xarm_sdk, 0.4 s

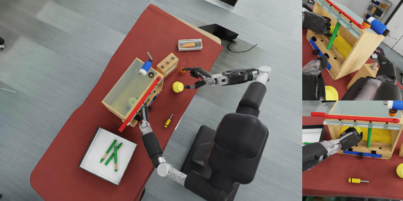R 329 -264 205, 86 49 -17, 51 -73 46, 83, tips 20 -14 139, 25 92 144, 4 36 87, -12 31 84, -31 30 83. L 544 -31 109, 90 -35 -26, -36 -93 0, 62, tips 13 1 140, 13 86 147, 15 37 84, 30 31 80, 47 27 75. Camera 324 192 1409, 10 -21 -97, -91 -42 0
right.set_servo_cartesian([328.9, -263.7, 205.4, 110.6, -60.4, 101.5])
right.set_gripper_position(693)
right.move_thumb(20.0, -14.1, 139.3)
right.move_index(25.0, 92.4, 144.3)
right.move_middle(4.2, 36.0, 87.4)
right.move_ring(-12.2, 30.9, 84.3)
right.move_little(-30.7, 30.2, 82.5)
left.set_servo_cartesian([544.1, -31.3, 108.9, -179.6, -75.2, -21.4])
left.set_gripper_position(510)
left.move_thumb(13.0, 0.9, 140.5)
left.move_index(12.8, 85.5, 146.9)
left.move_middle(14.5, 37.0, 84.0)
left.move_ring(29.7, 30.7, 79.9)
left.move_little(46.6, 26.9, 74.9)

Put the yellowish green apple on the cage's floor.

right.set_servo_cartesian([328.7, -263.7, 205.1, 110.6, -60.4, 101.6])
right.set_gripper_position(732)
right.move_thumb(19.9, -13.3, 139.5)
right.move_index(24.9, 91.9, 144.5)
left.set_servo_cartesian([545.0, -32.5, 99.4, -179.5, -75.3, -21.6])
left.set_gripper_position(127)
left.move_thumb(13.0, 0.0, 140.4)
left.move_index(12.8, 85.9, 146.9)
